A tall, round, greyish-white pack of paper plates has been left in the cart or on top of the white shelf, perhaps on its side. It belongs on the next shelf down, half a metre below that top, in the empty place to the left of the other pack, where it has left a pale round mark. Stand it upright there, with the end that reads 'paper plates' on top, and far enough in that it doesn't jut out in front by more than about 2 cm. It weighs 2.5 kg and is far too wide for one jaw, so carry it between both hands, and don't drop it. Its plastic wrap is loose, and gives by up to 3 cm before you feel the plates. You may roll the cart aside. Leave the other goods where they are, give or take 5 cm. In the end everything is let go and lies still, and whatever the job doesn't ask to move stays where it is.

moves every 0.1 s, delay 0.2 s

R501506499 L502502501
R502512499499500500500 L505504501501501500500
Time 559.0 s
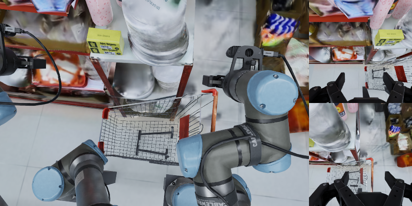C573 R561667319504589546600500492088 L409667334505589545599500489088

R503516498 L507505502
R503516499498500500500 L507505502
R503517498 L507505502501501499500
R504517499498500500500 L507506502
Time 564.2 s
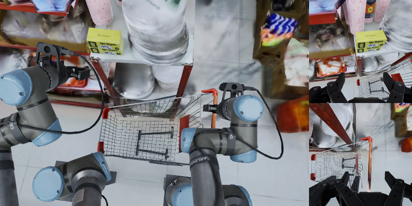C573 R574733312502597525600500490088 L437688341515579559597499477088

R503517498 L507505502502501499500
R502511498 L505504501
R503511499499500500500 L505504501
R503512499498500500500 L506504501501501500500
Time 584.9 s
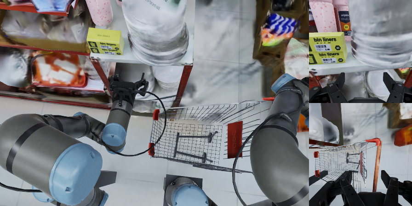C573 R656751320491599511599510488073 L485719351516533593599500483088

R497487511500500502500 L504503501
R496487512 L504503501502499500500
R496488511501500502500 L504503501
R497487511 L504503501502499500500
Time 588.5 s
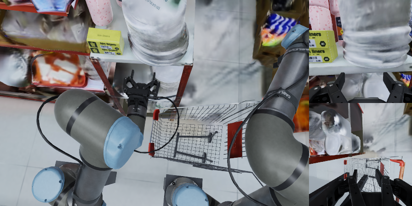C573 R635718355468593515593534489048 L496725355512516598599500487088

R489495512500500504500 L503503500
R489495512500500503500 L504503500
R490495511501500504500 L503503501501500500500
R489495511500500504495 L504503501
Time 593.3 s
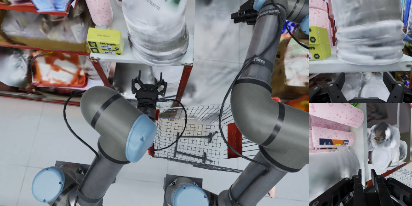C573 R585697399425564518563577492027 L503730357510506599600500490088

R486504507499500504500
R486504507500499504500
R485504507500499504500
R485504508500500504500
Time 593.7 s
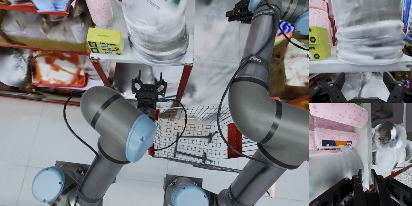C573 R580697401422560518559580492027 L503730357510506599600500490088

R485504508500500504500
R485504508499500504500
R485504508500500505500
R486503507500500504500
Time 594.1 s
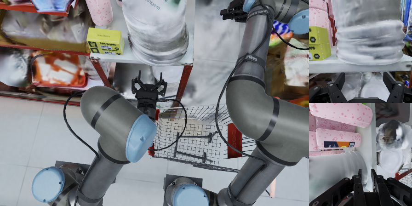C573 R575698404419556518556583493027 L503730357510506599600500490088

R486503507500500504500
R486504507500500504500
R485504508500500504500
R485504508500500504500
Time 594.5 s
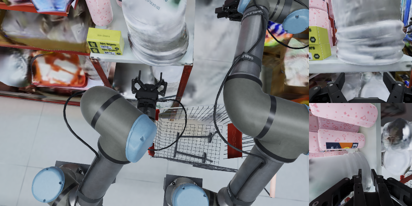C573 R570698406416552517552585493027 L503730357510506599600500490088

R484504508499500504500
R485504507500500505500
R486504507500500504500
R487504506500499504500
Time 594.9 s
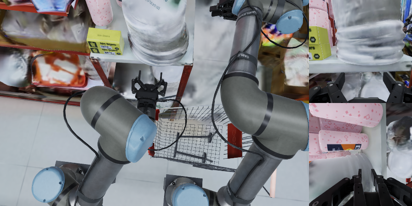C573 R564699409414548518547588493027 L503730357510506599600500490088

R486504507499500503500
R485504507500500504500
R484503507500500504500
R484503507500499504500
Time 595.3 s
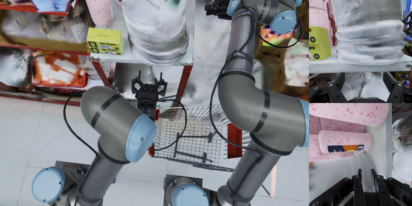C573 R559700411412544517543590493027 L503730357510506599600500490088

R484504507500500503500
R489503506
R489504504500500502500
R488503504
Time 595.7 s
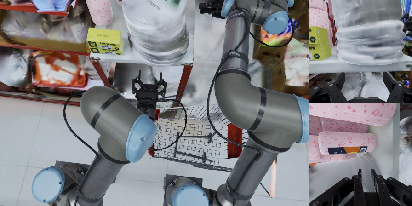C573 R554701413410540517539592493027 L503730357510506599600500490088

R485504505
R485506505499500501500
R484506505499500502500
R489505503
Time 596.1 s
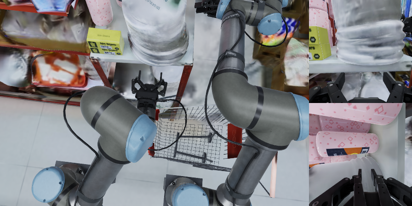C573 R549701415409539517538592493027 L503730357510506599600500490088

R489505503
R490505503
R487505503
R488505503
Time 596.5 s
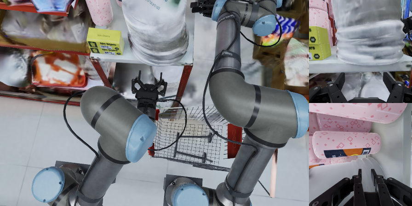C573 R545703416409538517537593493027 L503730357510506599600500490088

R489505502
R490504502
R492505501
R493504502
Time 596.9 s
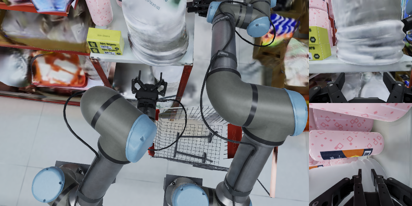C573 R541704417409538517537593493027 L503730357510506599600500490088

R493503502
R493503502
R494504501
R495504501
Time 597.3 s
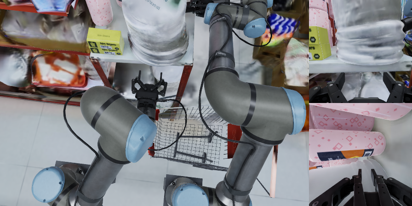C573 R538704418409538517537593493027 L503730357510506599600500490088

R495504501
R495504501
R496503501
R496503501
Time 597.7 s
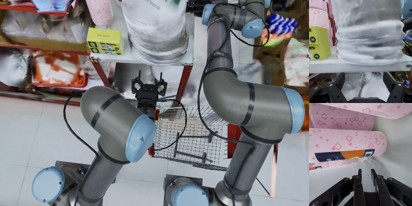C573 R536705418409538517537593493027 L503730357510506599600500490088

R496503501
R496503501
R497503501
R497503501
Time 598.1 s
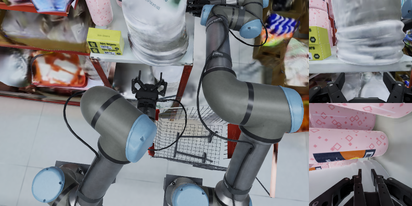C573 R535705418409538517537593493027 L503730357510506599600500490088

R497504500
R497504500
R497503500
R497502501
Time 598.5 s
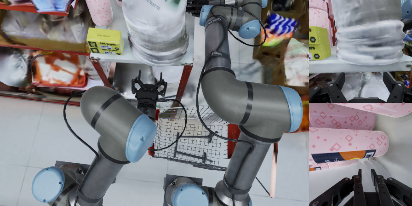C573 R534706418409538517537593493027 L503730357510506599600500490088

R497503501
R497503501
R497503501
R498503500
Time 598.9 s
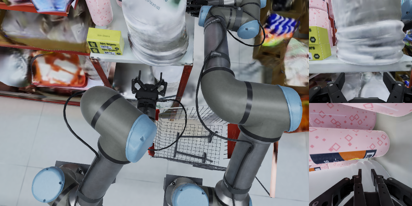C573 R533706419409538517537593493027 L503730357510506599600500490088

R499503500
R500502500
hold
hold
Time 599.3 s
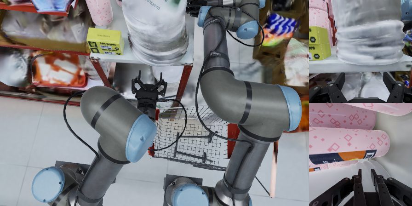C573 R533706419409538517537593493027 L503730357510506599600500490088

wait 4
R494501501 L500500502
R488502502 L501499504
R487503501 L501500504
R487504501 L501500504
R487504501 L500499503
R484503502 L500499504
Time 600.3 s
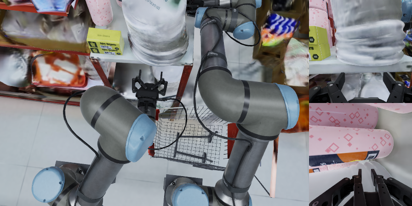C573 R529707419409537517537593493027 L503730358510506599600500490088

R487504501 L500500503
R486504501 L500499504
R485504502 L501499504
R483504502 L501499504
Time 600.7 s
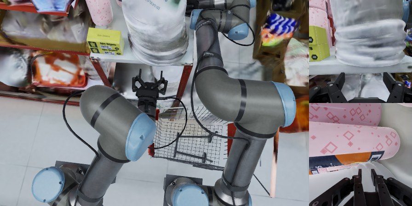C573 R524707420409537517537593493027 L503730359510506599600500490088

R489503501 L501499503
R490504501 L500499504
R490503501 L500499505
R490503498 L501499506
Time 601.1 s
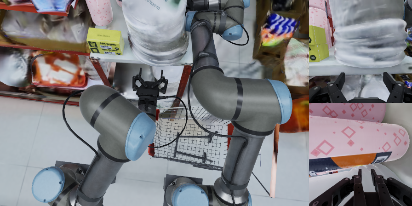C573 R519708421409537517537593493027 L504730360510506599600500490088

R495502495 L501499506
R498501492 L501499505
R497499492 L500500502
R496499490
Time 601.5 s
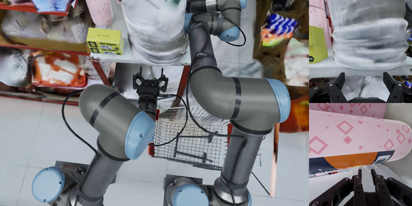C573 R517709420409537517537593493027 L504729362510506599600500490088

R496499490
R496499488
R496498487
R495499485
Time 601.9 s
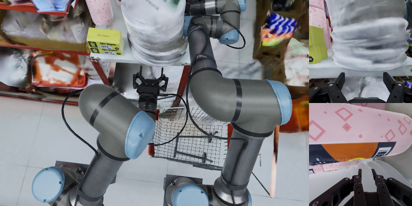C573 R516709417409537517537593493027 L504729363510506599600500490088

R495499484
R496499488
R497499489
R497499489
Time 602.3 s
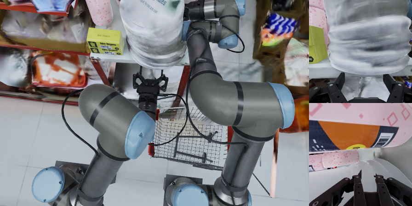C573 R515709412409537517537593493027 L504729362510506599600500490088

R496499487
R497499491
R497499492
R497499492
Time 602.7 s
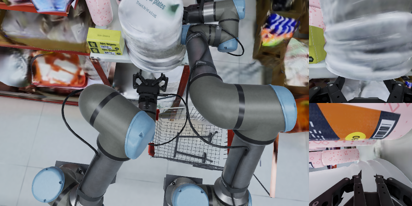C573 R514709408409537517537593493027 L504729362510506599600500490088

R497499490
R497499491
R498499493
R498499494
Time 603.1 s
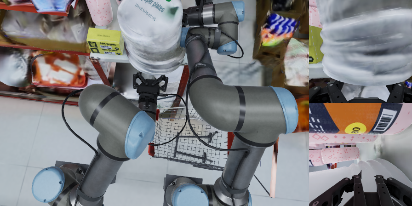C573 R513709406409537517537593493027 L504729362510506599600500490088

R498499494
R498499494
R498499494
R498499495
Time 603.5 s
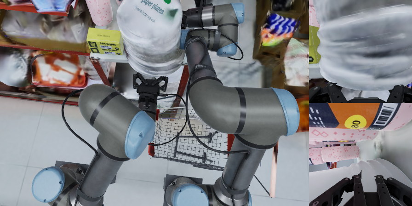C573 R512709404409537517537593493027 L504729362510506599600500490088

R498499495
R498499497
R499499497
R499499497
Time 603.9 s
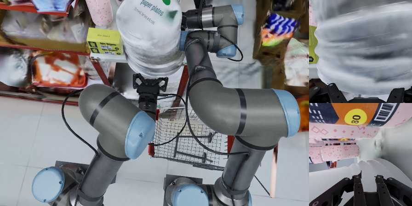C573 R512709402409537517537593493027 L504729362510506599600500490088

R499499496
R498499496
R498499496
R498499496
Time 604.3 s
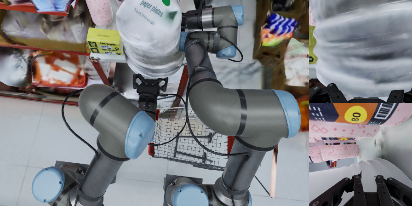C573 R512709401409537517537593493027 L504729362510506599600500490088

R499499496
R499500497
R499500497
R499500497
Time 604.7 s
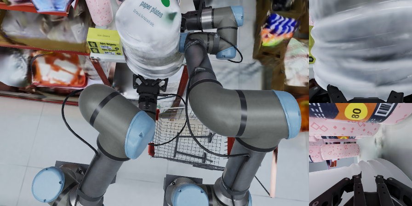C573 R511709400409537517537593493027 L504729362510506599600500490088

R499500496
R499499496
R499499497
R499499498
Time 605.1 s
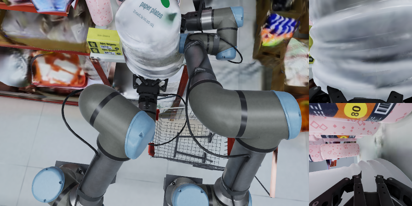C573 R511709400409537517537593493027 L504729362510506599600500490088

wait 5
R502494501501500499506 L500499501
R504489502502500498506 L499499501501501499500
R506484504503499498506
R506486504502500498500
